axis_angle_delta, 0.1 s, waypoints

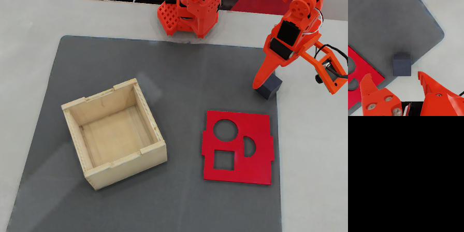R 106 150 60, -1 0 -100, -76 65 1, 58. Camera 428 33 521, -43 -6 -90, -12 99 -1

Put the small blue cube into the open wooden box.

position: 0.0 0.2 -0.6; rotation: 0.75 -0.50 0.42 0.1; gripper: 5.8
